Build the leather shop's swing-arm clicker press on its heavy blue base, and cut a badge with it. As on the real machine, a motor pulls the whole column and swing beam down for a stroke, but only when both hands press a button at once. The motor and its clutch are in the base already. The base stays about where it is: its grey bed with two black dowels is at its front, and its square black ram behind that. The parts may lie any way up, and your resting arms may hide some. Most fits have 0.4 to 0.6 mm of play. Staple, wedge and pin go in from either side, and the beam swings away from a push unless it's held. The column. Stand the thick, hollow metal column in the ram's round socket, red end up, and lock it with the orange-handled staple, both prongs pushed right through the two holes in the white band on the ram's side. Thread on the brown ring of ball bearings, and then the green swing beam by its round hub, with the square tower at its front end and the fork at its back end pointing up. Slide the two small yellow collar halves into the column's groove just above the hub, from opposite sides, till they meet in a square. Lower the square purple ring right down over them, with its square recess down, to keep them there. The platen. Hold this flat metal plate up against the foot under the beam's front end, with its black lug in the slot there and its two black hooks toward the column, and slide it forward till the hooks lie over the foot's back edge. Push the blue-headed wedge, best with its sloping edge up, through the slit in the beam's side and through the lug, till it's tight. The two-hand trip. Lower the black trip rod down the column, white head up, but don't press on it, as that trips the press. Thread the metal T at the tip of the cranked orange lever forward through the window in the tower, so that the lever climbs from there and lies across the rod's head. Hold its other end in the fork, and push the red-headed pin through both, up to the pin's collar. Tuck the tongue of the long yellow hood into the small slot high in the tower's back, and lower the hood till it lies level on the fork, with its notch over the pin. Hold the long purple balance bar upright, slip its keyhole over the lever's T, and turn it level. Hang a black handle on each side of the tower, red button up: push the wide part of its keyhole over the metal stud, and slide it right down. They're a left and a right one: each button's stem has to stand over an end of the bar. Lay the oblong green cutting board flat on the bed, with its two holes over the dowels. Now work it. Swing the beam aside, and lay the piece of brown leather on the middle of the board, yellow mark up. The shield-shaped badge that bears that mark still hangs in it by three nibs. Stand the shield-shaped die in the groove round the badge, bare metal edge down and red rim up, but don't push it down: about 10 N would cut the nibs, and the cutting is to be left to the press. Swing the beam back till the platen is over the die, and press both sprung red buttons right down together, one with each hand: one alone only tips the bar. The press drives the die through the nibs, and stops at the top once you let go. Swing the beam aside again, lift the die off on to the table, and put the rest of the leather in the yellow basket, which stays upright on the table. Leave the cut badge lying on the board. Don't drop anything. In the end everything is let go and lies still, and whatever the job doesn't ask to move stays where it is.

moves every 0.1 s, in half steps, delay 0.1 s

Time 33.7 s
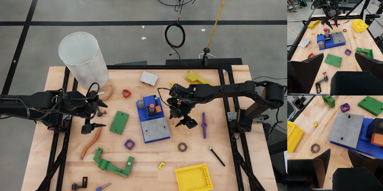C566 R536746321460581458443513581045 L458712321576565500498502400080

R539526451486478525500
R537524452486476525500
R537524455485476524500
R533520460487480522500
R524514472492486516500
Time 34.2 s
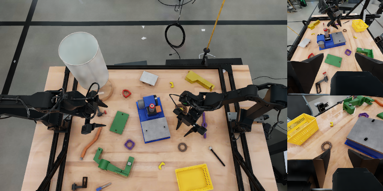C566 R545752310454566440426508566045 L458712321576565500498502400080

R519512478494490512500
R516510481494490512500
R517510482496490511500
R512508486496492508500
R510506490496494505500
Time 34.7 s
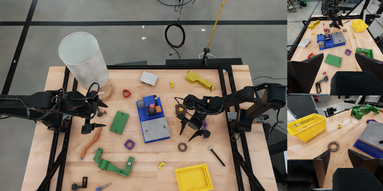C566 R550754305453557433419503559045 L458712321576565500498502400080

R508504491496496505500
R507504492496496505500
R507506492498496504500
R508506491498496504500
R507506492498496504500
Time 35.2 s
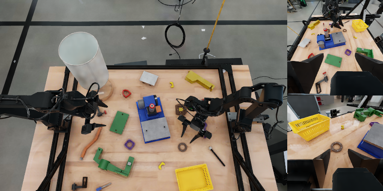C566 R551755302453553429417501556045 L458712321576565500498502400080

R505504494
R503502498
hold
hold
hold
R493510488500498500519
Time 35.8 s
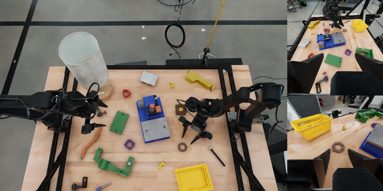C566 R552756301454552428416500554045 L458712321576565500498502400080

R486518478501498502519
R487514480501500502511
R489512486
R492512486
R490510487
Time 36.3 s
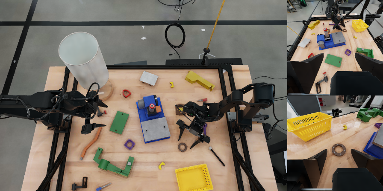C566 R550759297454552428416499554063 L458712321576565500498502400080

R492508489
R494504492
R495504494
R495504494
R495506494
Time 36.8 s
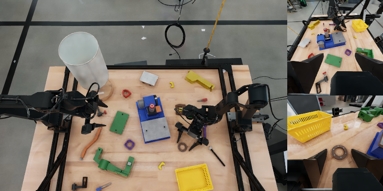C566 R548761295454552428416499554063 L458712321576565500498502400080

R495506494
R494504495
R496500498
hold
hold
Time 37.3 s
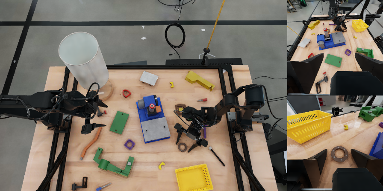C566 R547761294454552428416499554063 L458712321576565500498502400080

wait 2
R500500500502498499460
R500500500500498500460
R498500501501500502460
R499500498501500502460
R500500500500500500460
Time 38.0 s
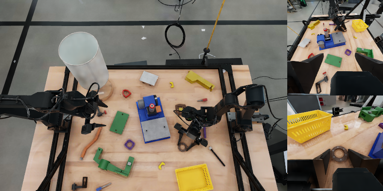C566 R547761294454552428415498553045 L458712321576565500498502400080

R500500500500500500460
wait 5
R500478500
R500456500
R477438522500506500490
R455428546499512498490
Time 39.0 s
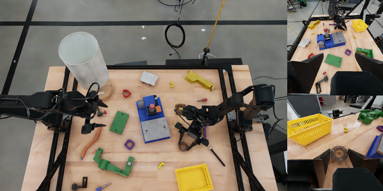C566 R547756294454552429416499554045 L458712321576565500498502400080

R438426564499516498490
R434430569500516500490
R434434572500514500490
R432434573500514500490
R434434572499512498490
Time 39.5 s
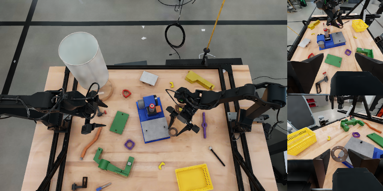C566 R531739310445553435423500564045 L458712321576565500498502400080

R434434572498510501490
R434440569498508501490
R436444568500506500490
R449460555
R464474542501504502490
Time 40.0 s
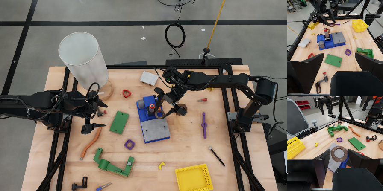C566 R515724327441552439428501570045 L458712321576565500498502400080

R474484529
R478486524
R483490520
R490496513
R492504509500502500490
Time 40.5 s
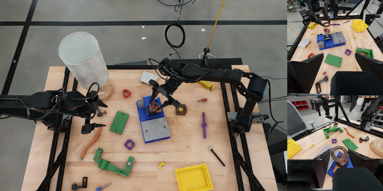C566 R509720334439552440430500571045 L458712321576565500498502400080

R493508508
R494508509
R495508506
R495506506
R495508506501500502490
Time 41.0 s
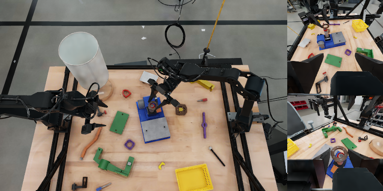C566 R508722336439552440430500572045 L458712321576565500498502400080

R495506506
R495506504
R497504502
hold
hold
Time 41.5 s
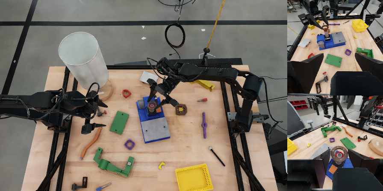C566 R507724337439552441430500572045 L458712321576565500498502400080

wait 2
R501502502
R502506503
R501510502
R500508500
R500504500
hold
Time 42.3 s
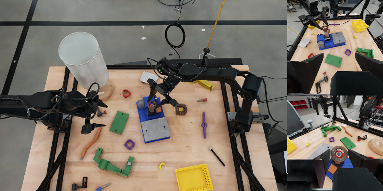C566 R507725337439552441430499572045 L458712321576565500498502400080

hold
R502504499
R502510499
R502510499502500499490
R500510500
R500510500
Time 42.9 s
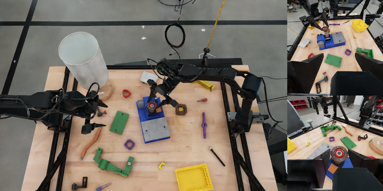C566 R507726337439552441430499572045 L458712321576565500498502400080

R500510500
R499504498
hold
hold
hold
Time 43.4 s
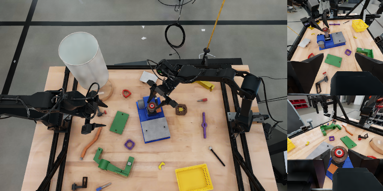C566 R507728337439553441430499572045 L458712321576565500498502400080

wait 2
R501506502
R500512500
R500514500
R500510500
R500506500
R500508500
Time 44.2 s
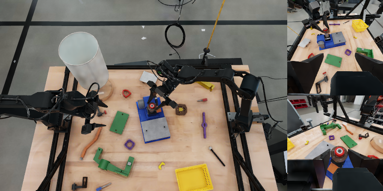C566 R507730337439553441430499572045 L458712321576565500498502400080

R500512500
R499510498
R500506500
hold
hold
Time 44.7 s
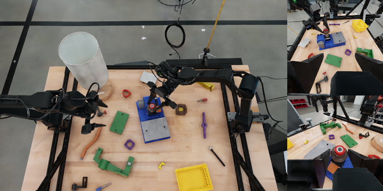C566 R507732337439553441430499572045 L458712321576565500498502400080

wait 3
R500510500
R500518500
R500522500
R500524500
R498514501
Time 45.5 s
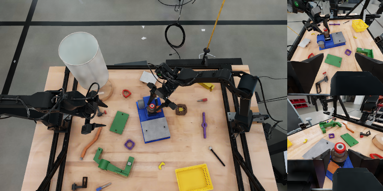C566 R507735337439553441430499572045 L458712321576565500498502400080

R498512501
R498512501
R499514498
R499508498
R500508500
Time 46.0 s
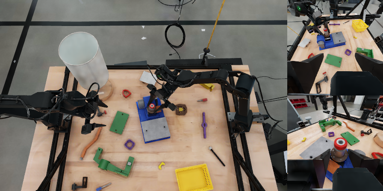C566 R507738337439553441430499572045 L458712321576565500498502400080

R500508500
R500512500
R500510500
R500508500
hold
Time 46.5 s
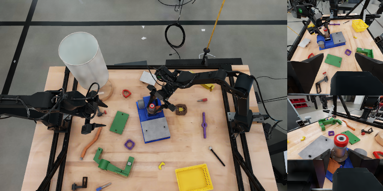C566 R507741337439553441430499572045 L458712321576565500498502400080

hold
hold
hold
R500500500500500500516
R500500500500500500516
R500500500500500500514
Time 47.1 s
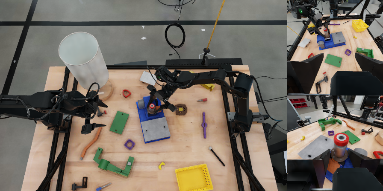C566 R507741337439553441430499572051 L458712321576565500498502400080

hold
hold
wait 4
R516484515
R533470530
R498452501507490500500
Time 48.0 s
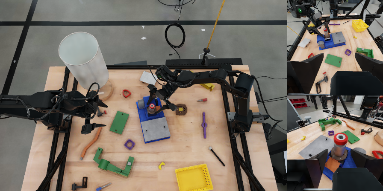C566 R509739339439553441430499572059 L458712321576565500498502400080

R460444463510482497500
R446452441510482500500
R455470443507486500500
R465482449504488499500
R470488443503488500500
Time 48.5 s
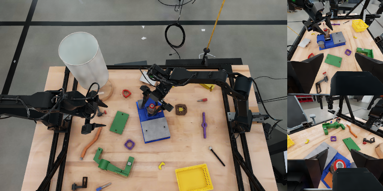C566 R501729330447557438422495562059 L458712321576565500498502400080

R474496435500488500500
R475498429498486501500
R486496458498492501500
R489502458498492501500
R488508444498490501500
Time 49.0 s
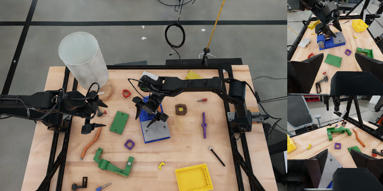C566 R496728316453557433416495554059 L458712321576565500498502400080

R487510425498486501500
R491506454498492501500
R491512457500492503500
R489520446502492503500
R489526428504490505500
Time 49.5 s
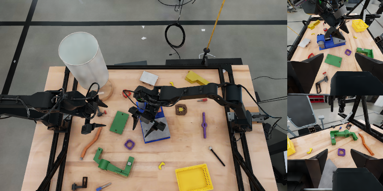C566 R493731303458556429412494547059 L458712321576565500498502400080

R493514458502494503500
R492524463504496505500
R491534454506496508500
R490546440509494508500
R494528465505496504500
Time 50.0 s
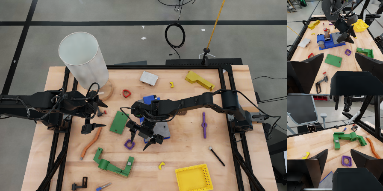C566 R491739289459557429410487542059 L458712321576565500498502400080

R492530469504498505500
R488538464503498508500
R490540460503496508500
R487532472496494501500
R484526479490492497500
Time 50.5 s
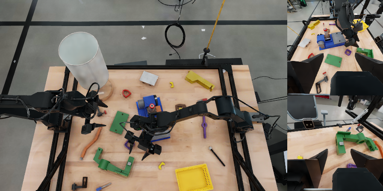C566 R489748280459557429409482539059 L458712321576565500498502400080

R484522482489492496500
R488514484492494496500
R489510488488492494500
R488508494485490494500
R489504496486492495500
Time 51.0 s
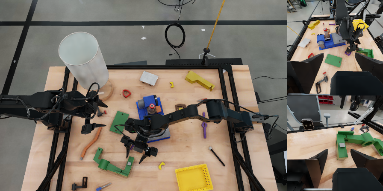C566 R486752277466552422407489534059 L458712321576565500498502400080

R490502497491494494500
R494502495492494496500
R493502498492494496500
R493504498491496494500
R492502496489494496500
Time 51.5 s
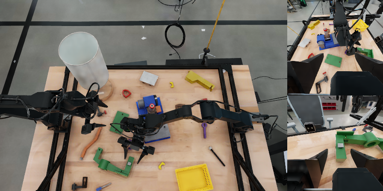C566 R484754276472546416405497530059 L458712321576565500498502400080

R495502496493496498500
hold
hold
hold
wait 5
R495508486500500500484
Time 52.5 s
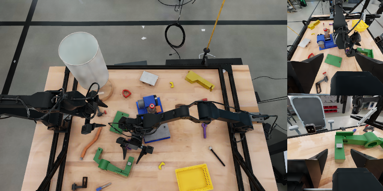C566 R483754276474543414404499528059 L458712321576565500498502400080

R492512473500500500484
R494510475500498500490
R494508482
R494506485
R495506484
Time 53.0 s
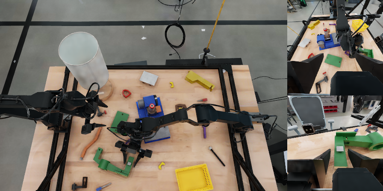C566 R481756271475544414404500528044 L458712321576565500498502400080

R496506485
R496504491
R495502494
R497502492
R497502492
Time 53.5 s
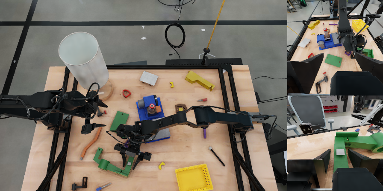C566 R480758268475544414404500528044 L458712321576565500498502400080

R497504490
R498502494
hold
hold
hold
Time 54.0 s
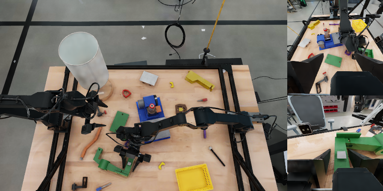C566 R480758267475544414404500527044 L458712321576565500498502400080

hold
R500500500500500500460
R500498500500500500460
R500500500500500500470
R502502499500500500476
R502500499500500500475
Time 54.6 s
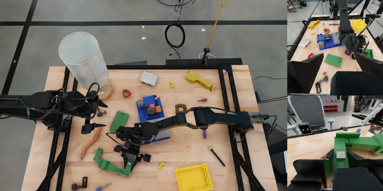C566 R480758267475544414404500528026 L458712321576565500498502400080

R500500500500500500475
hold
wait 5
R500482500
R500464500
R512450516510504503490
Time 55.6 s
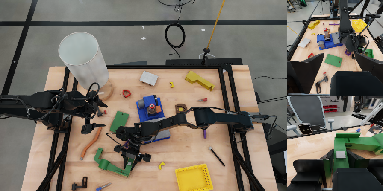C566 R480757267475544414404501528026 L458712321576565500498502400080

R523444530518508507490
R532454546526512508490
R537468552530512507490
R526482535521508504490
R528480537521506504490
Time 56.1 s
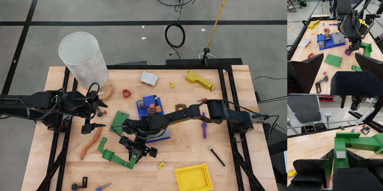C566 R486747276467558425407490534026 L458712321576565500498502400080

R535476546529506506490
R526480535524506505490
R526482538522504503490
R535478546528504501490
R525480536522502503490
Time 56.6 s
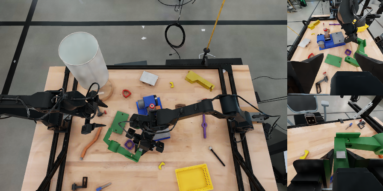C566 R494743285462570440408481535026 L458712321576565500498502400080

R526480535524502502490
R533476545530502500490
R526482535523500500490
R525482536524498502490
R533476545530500500490
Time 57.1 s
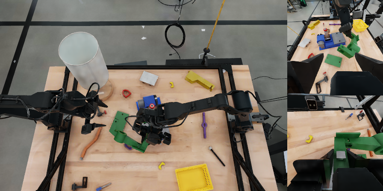C566 R500738296461582457409473531026 L458712321576565500498502400080

R525480534524500499490
R526480535523498498490
R533476545529496496490
R525480536523498498490
R525480536523496498490
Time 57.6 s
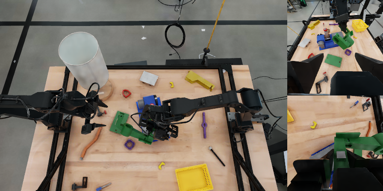C566 R508733306464590477408468522026 L458712321576565500498502400080

R533476545529494496490
R541470555537492492490
R540470557537492492490
R541472555536492491490
R541472555534492489490
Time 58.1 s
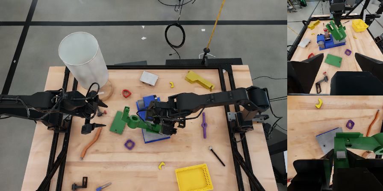C566 R517727318469595500405470508026 L458712321576565500498502400080

R539470556535492486490
R539470556535490486490
R539470556535490486490
R539470553534488485490
R539470553532490483490
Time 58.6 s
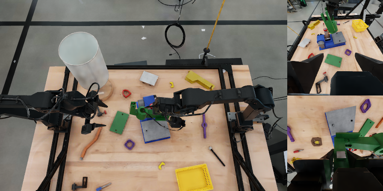C566 R527720332479594527402481492026 L458712321576565500498502400080

R535474546528492484490
R524482532520494490490
R519484526516494491490
R518486524514494492490
R517488522514496492490
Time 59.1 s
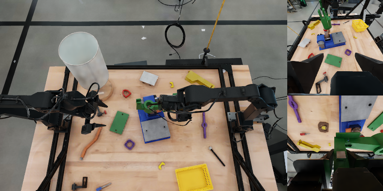C566 R534715341487589543402494483026 L458712321576565500498502400080

R514490519511498494490
R508492514506498495490
R506500508505498496490
R504506505
R504508505
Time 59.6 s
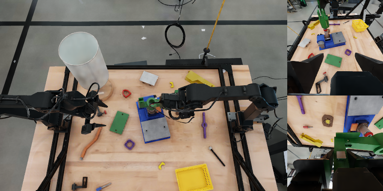C566 R536714345490586549402501480026 L458712321576565500498502400080

R502506503503500500490
R502508503504498499490
R502508503
R502504503
hold
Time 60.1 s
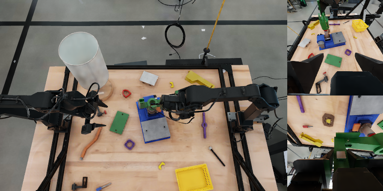C566 R537716346491585551402502479026 L458712321576565500498502400080

hold
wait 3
R498502501
R498506501
R498508501501502502490
R500508503
